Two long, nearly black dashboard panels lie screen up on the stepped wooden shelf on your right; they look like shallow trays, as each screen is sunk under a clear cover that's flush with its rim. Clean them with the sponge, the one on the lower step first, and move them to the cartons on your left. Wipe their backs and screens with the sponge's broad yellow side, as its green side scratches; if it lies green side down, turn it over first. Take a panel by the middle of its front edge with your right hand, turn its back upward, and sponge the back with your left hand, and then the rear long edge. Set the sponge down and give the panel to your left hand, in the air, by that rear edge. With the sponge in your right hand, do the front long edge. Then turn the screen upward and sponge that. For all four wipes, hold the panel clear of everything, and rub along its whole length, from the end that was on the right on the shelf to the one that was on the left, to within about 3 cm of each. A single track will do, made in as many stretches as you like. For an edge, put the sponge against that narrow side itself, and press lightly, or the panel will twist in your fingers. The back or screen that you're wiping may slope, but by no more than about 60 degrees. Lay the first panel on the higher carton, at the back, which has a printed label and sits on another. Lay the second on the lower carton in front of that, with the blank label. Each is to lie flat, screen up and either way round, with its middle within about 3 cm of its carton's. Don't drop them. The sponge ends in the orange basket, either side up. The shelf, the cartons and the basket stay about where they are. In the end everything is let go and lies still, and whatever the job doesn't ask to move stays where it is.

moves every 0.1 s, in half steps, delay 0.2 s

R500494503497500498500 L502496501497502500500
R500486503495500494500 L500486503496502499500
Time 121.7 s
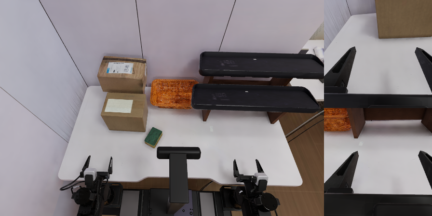C557 R596702308501504600600501499094 L430702312501508600600506498094

R501466508489500485500 L507478508488506499500
R502452514485502479500 L511472513481510499500
R503440530482502470500 L521470525471514499500
R508438543482502460500 L533472536464522498500
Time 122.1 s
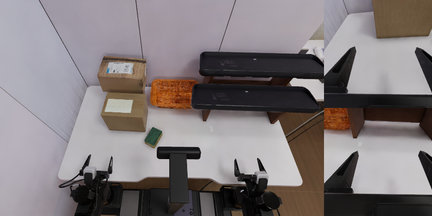C557 R596695309501507600600491499094 L431699313505514599600506494094

R513446557485500452500 L539486548460520500500
R514454565489500447500 L560498554459530502500
R516472566492498447500 L557512557461518506500
R519480566495498446500 L567518557462520507500
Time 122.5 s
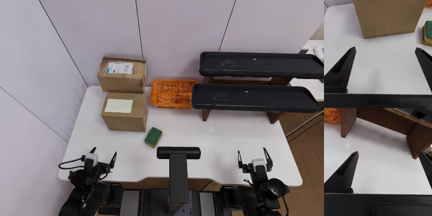C557 R598683317506512599590456500094 L439695320521535591597502477094

R524490565497498446500 L603526548465532507500
R528496563497500446500 L594532551467520508500
R530504561496498448500 L603538546470520510500
R525502561496496448500 L602538547475514511500
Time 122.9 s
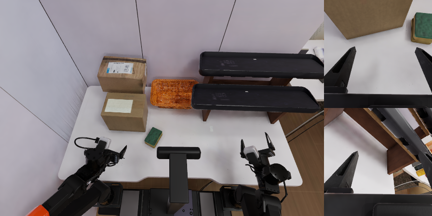C557 R601677328509507599564423500094 L453698328531553579593500463094

R532506558498498449500 L607542544479512512500
R527506557498496452500 L607544546479510512500
R529508551496498458500 L599546545482508511500
R523508547496496465500 L590542546487506511500
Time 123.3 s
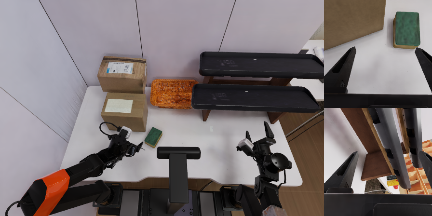C557 R606674340506501600524403499094 L474704337534566567589499455094

R520506537498498472500 L572538540491504509500
R518508530499498477500 L560532536494502505500
R513508522498498486500 L542524528
R511510518496500492500 L530516520
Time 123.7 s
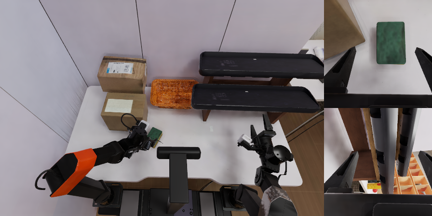C557 R608673345504498600504400498094 L486709343534570562588500452094

R507508510 L516508512
R502506507 L507502508
R502504504 L502498507
R502504504 L501496506
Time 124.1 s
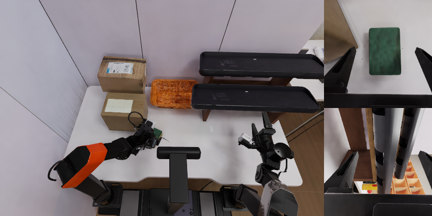C557 R609675347503499600500400499094 L490711344533572561588501452094

R502506504 L501496506
R502504504 L501496506
R502504504 L501496506
R502504504 L501496506
R502504504 L501496506
R502504504 L501496506
R502504504 L499498504
R502504504
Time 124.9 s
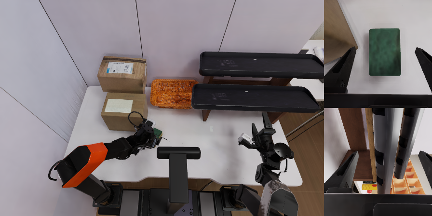C557 R609675347503499600500400499094 L490711345533571562588500452094

R502506504
R502506514 L502506501
R504506525 L502512501
R505510548 L500528503
R504510565 L499542502
R503514574 L497550500
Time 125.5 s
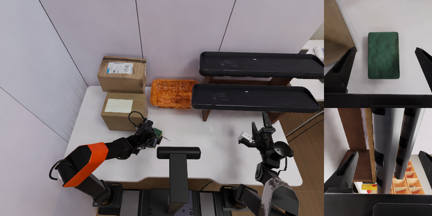C557 R610674350504498600500400498094 L491711346535569563588499452094

R503518574493500502500 L497552500
R504516562 L497544500
R501514550 L496538499
R502510538 L494528501
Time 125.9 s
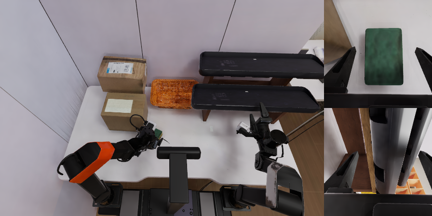C557 R611675362504500600501400500094 L492719346534570563588499453094

R500510530 L496522499
R500508520 L497514500
R499508512 L498508499
R500506507 L498504499
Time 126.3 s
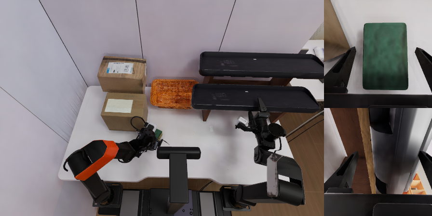C557 R611675367504500600501400500094 L491722347534570563588500453094

R501506506 L497504498
R501506506 L498504499
R501506506 L498504499
R501506506 L497502500
R501506506 L497502498
R500504503
hold
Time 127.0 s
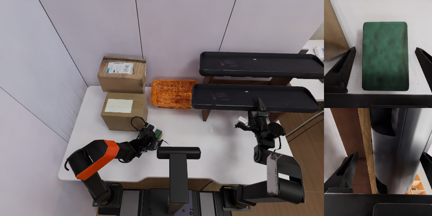C557 R611676368504501600501400501094 L491723347534570563588500453094

hold
hold
hold
hold
hold
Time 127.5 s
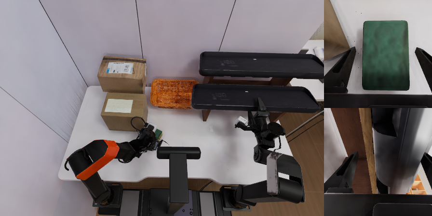C557 R611676368504501600501400501094 L491723346533571563588500453094

R499502502500500500460 L499500502499498502460
R499502502500500500460 L499500502499498502460
R499502502500500500460 L502500501500500500460
R500502500500500500460 L503498502501500498460
R500506500497500500460 L502498501501500498460
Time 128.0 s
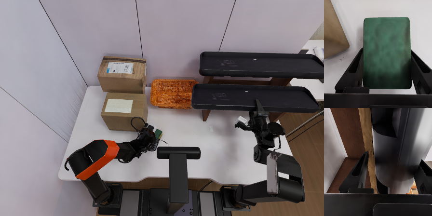C557 R611675368504499600500400499054 L491724346533571562588500453051

R500504500497500500460 L502496501501500498460
R500500500500500500460 L500496503500498500460
R500494500503500500490 L500498503
R498494499
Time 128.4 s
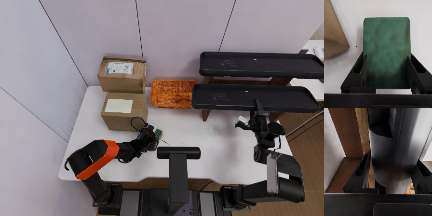C557 R611675368504499600500400499054 L491724346533571562588500453051

L503496502
L503496502
L503496502
L503496502
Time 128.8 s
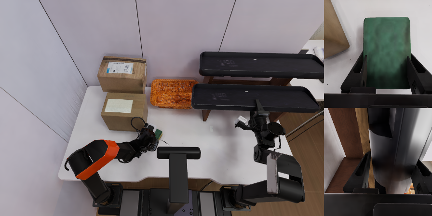C557 R611675368504499600500400499054 L491724346533572562588500453051

L503496502
L503496502
L503496502
L503496502
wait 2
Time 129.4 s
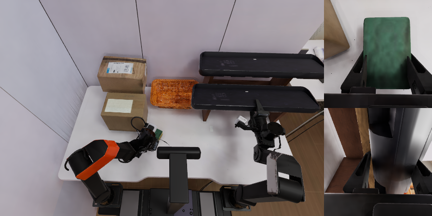C557 R611675368505499600500400499054 L491724346533571562588500453051

R500494500
R500488500503500500490
R500490500
R502492501
R502492501
R502492501
R502494501
R502494501
R502492501
R500492500
R502492501
R502494501
R502494501
R502492501
R502492501
R502494501
R502494501
R502490501
R502488501504500498490
R502490501
R502490501
R501488498
R501486498
R500488500
R502490501
R502490501
R500488500
R501486498
R500488500
R502488501
R502488501
R502488501
R502488501
R502488501
R502488501
R502490501
R500490500
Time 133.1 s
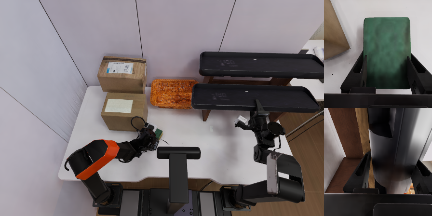C557 R611675368505500600500400500054 L491723346533571562588500453051

R500490500
R501490498
R501490498
R500490500
R500490500
R501490498
R501490498
R500490500
R500488500
R501488498
R501490498
R501488498
R500474497508500499490 L500494500
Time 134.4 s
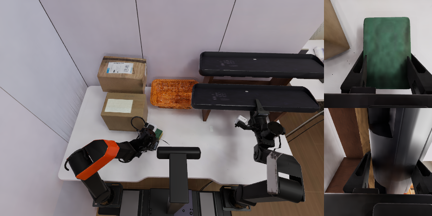C557 R611675368504500600500400500054 L491723346533571562588500453051

R498460496511500498490 L500488500
R498450486510500497490 L500470500
R497438473511500498490 L500456500
R495432449512500497490 L502444504
R497428433515500496490 L502440504
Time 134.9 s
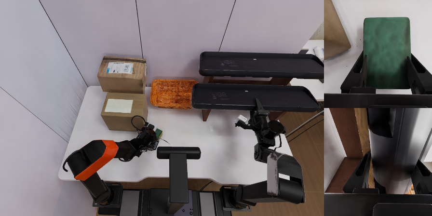C557 R611675368504503600501400503054 L491720346531573561588501453051

R499426427518502496490 L502444501505500496490
R497426426519502494490 L501448498505502496490
R501422444516502499490 L506462492505506496490
R506416462513500502490 L511472488508508496490
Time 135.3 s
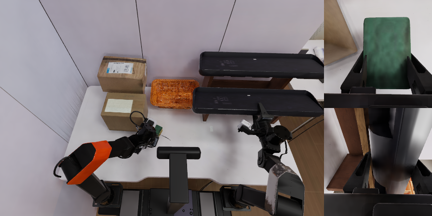C557 R611671358504504600502400504054 L491712346532572562589501454051

R513400472511500505490 L516478482512512497490
R516388475510502507490 L518478479515516496490
R519386474507504510490 L518480476515518496490
R517390473506506512490 L516478475515518496490
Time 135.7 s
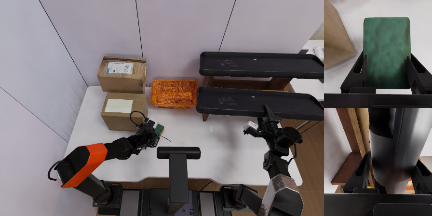C557 R613664354502510599513401510054 L494707344538566564585502447051

R517400473501508516490 L517476473518518496490
R516406475499508519490 L518474471518518496490
R514414478496510522490 L517474470518518496490
R512428484492510524490 L517474470518518496490
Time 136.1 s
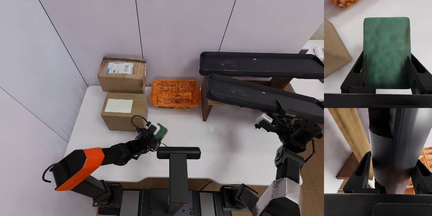C557 R617652350505519598530406517054 L498703340547558566578507438051

R505448489488510531490 L518474469519520494490
R497456490487508535490 L519472467519520494490
R479464495486504542490 L519470464522522494490
R466470500487500548490 L518470461525524493490
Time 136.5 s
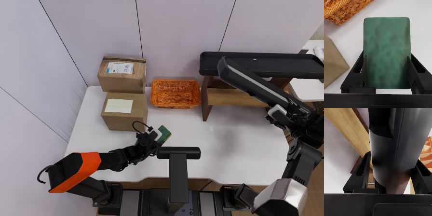C557 R618645347506533594554420525054 L502698335557548566570514430051

R444478506486494549490 L517470460525522493490
R431484509485490551490 L517472460524522495490
R417484511487486552490 L518472459522522494490
R412484512488484551490 L515472459523522492490
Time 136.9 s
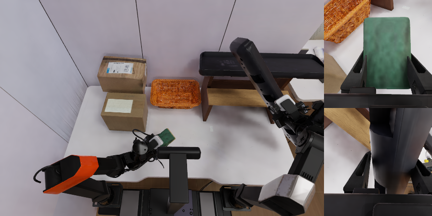C557 R609644346491546588580451534054 L506692328569534564559525423051

R403482514488480551490 L514474458525522493490
R399480513488480551490 L514476458524522495490
R395480515485480551490 L515476456524522495490
R392478515483478550490 L514476458523520492490
